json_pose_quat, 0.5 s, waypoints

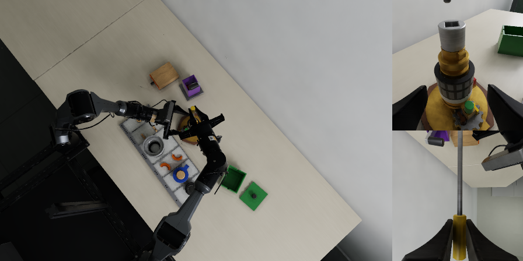R 449 25 312, 22 91 -35, -97 23 -1, 15. L 424 51 93, 62 -69 -37, -75 -66 0, 75. Camera 278 -204 1387, 12 16 -98, 79 -61 0
{"right": {"position": [0.449, 0.025, 0.312], "rotation": [0.452, -0.511, 0.642, 0.350], "gripper": 0.015}, "left": {"position": [0.424, 0.051, 0.093], "rotation": [0.230, 0.756, -0.339, 0.511], "gripper": 0.075}}

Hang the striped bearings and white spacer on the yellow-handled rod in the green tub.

{"right": {"position": [0.448, 0.025, 0.312], "gripper": 0.000}, "left": {"position": [0.439, 0.040, 0.083], "rotation": [0.231, 0.755, -0.341, 0.510], "gripper": 0.076}}
